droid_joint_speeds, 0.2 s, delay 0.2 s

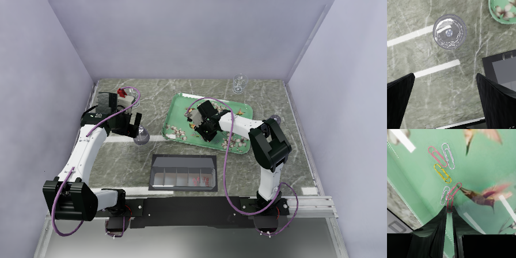R joints 34 109 72 -30 -7 -17, 324 -68 22, 24 32 -92, 81 -59 0, 7. L joints -4 71 63 -48 8 12, 290 276 168, 54 -16 -83, -29 -96 -1, 86. Camera -178 6 948, 52 -1 -86, -1 -100 1

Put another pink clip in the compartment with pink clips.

[-0.01, -0.09, 0.08, -0.18, 0.00, -0.01, 0.98, 0.00, 0.00, 0.00, 0.00, 0.00, 0.00, 0.00]
